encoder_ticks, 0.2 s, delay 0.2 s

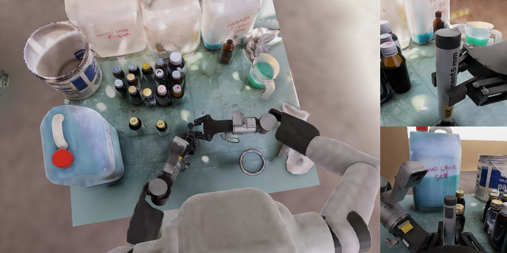R joints 31 45 -73 -81 51 -33 43, 343 22 126, 8 100 1, 100 -8 1, 19. L joints 28 15 23 -109 2 14 -9, 343 28 20, 73 -51 -47, -57 -82 0, 16. Camera 121 63 1099, 23 -4 -97, -16 -99 0
2397,2557,1214,1122,2628,1674,2532,19,2368,2224,2309,806,2072,2210,1944,16

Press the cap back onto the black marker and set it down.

2386,2527,1208,1180,2624,1645,2546,0,2369,2224,2310,806,2073,2210,1943,0
